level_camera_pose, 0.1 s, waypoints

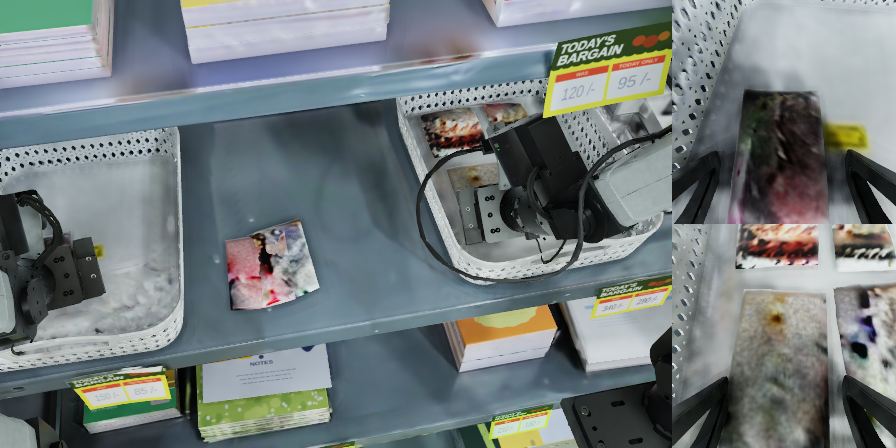R 207 676 556, -12 76 64, 97 -3 22, 86. L -352 677 454, -23 71 66, 95 2 31, 96. Camera 695, 0 79 62, 100 0 0
R552669389488576564597497522086 L412669364477571566595502531096

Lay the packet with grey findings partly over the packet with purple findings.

R551672388486577562597499524086 L413672361479572566595500530096
